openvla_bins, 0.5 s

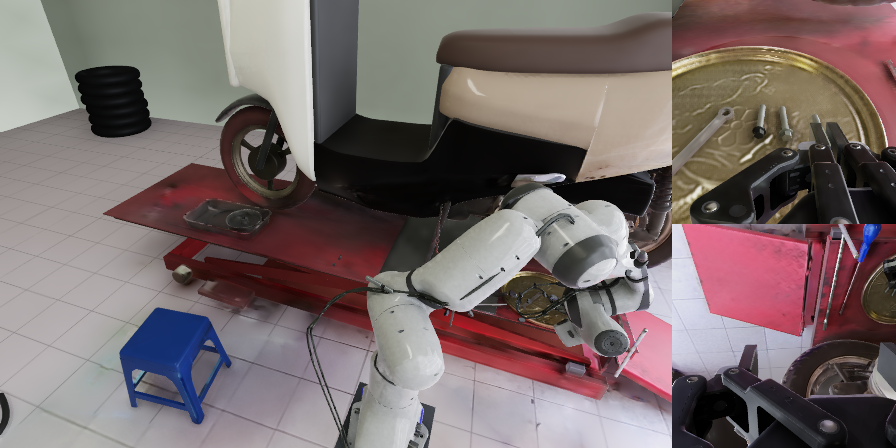R 918 111 757, 17 49 86, -93 -21 30, 89. L 745 257 1196, 33 -5 94, 92 25 -31, 8. Camera 900, 0 -84 -54

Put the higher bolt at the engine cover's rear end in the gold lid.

128 128 128 128 128 128 255 129 129 129 128 128 128 61
